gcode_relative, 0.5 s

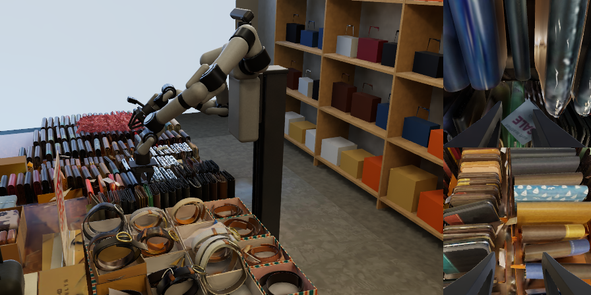R 492 -279 185, 77 0 -64, 0 -100 0, 44. L 510 195 90, 1 0 -100, -100 -3 -1, 26. Base. Camera 718 1821 830, -29 -89 -34, -95 31 0

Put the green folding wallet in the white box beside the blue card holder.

T1 G91 G1 X0.0 Y0.0 Z0.0 A0.0 B0.0 C0.0 S44.8
T2 G91 G1 X-0.3 Y4.5 Z-4.6 A0.0 B0.0 C0.0 S26.8
